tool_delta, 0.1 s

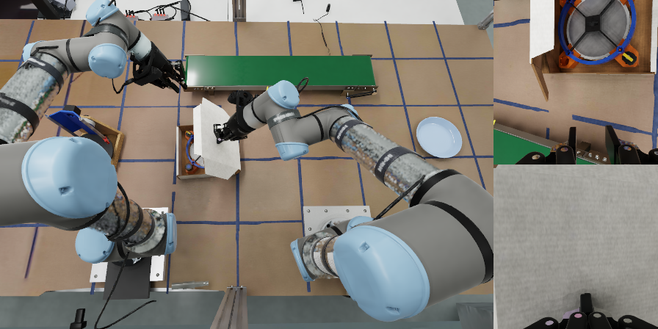R -85 823 357, -57 82 -5, 81 57 9, 0. L -221 777 533, 44 89 -10, -90 42 -12, 31. Camera 987, 1 95 31, 100 -1 0

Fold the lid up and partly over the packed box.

R499492527500500500500 L489482572466504496499
